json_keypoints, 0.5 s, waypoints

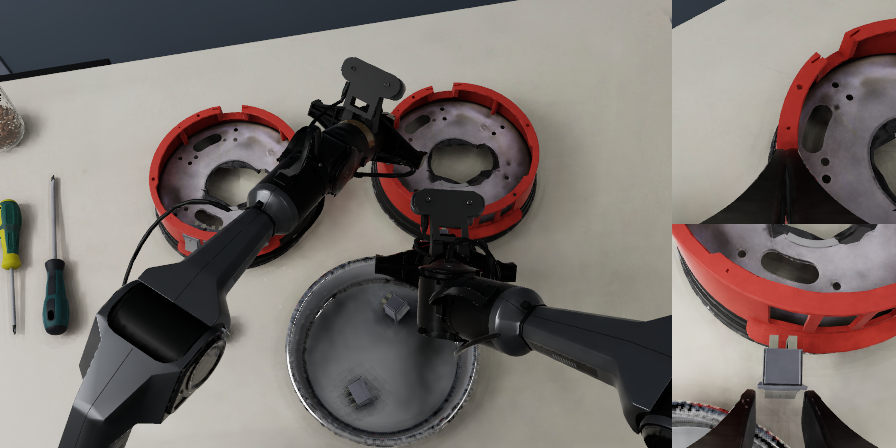R 326 -150 59, 53 -9 -84, -20 -98 -1, 24. L 521 -110 87, 61 -47 -64, -62 -78 -1, 0. Camera 14 -12 852, 43 -1 -90, -12 -99 -4
{"right": {"points": [262.3, -138.3, 160.4, 330.2, -128.1, 59.6, 321.5, -171.2, 58.9]}, "left": {"points": [448.4, -53.2, 163.8, 515.2, -117.8, 87.2, 527.6, -102.1, 87.4]}}

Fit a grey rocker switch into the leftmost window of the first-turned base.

{"right": {"points": [265.0, -138.7, 161.4, 330.4, -140.1, 60.3, 326.6, -159.7, 60.1]}, "left": {"points": [448.0, -52.8, 156.8, 514.5, -117.5, 80.0, 526.9, -101.8, 80.2]}}
